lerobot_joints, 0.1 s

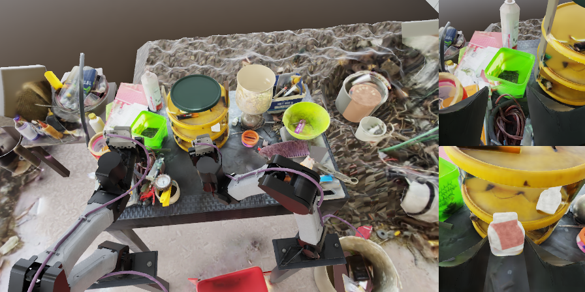R joints 57 112 53 53 48 1, 366 25 124, 99 15 -7, 15 -99 6, 43. L joints -18 57 28 26 -15 2, 352 243 221, 100 -6 -5, -6 -100 -4, 51. Camera -162 -7 924, 55 -3 -84, -9 -100 -2
{"right_j1.pos": 57.2, "right_j2.pos": 112.1, "right_j3.pos": 53.0, "right_j4.pos": 53.2, "right_j5.pos": 48.5, "right_j6.pos": 1.0, "right_grip.pos": 50, "left_j1.pos": -17.7, "left_j2.pos": 57.0, "left_j3.pos": 27.7, "left_j4.pos": 26.4, "left_j5.pos": -14.6, "left_j6.pos": 1.7, "left_grip.pos": 59}

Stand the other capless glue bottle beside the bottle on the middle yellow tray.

{"right_j1.pos": 57.1, "right_j2.pos": 112.0, "right_j3.pos": 53.1, "right_j4.pos": 53.7, "right_j5.pos": 48.4, "right_j6.pos": 0.8, "right_grip.pos": 32, "left_j1.pos": -17.7, "left_j2.pos": 57.0, "left_j3.pos": 27.7, "left_j4.pos": 26.4, "left_j5.pos": -14.6, "left_j6.pos": 1.7, "left_grip.pos": 60}
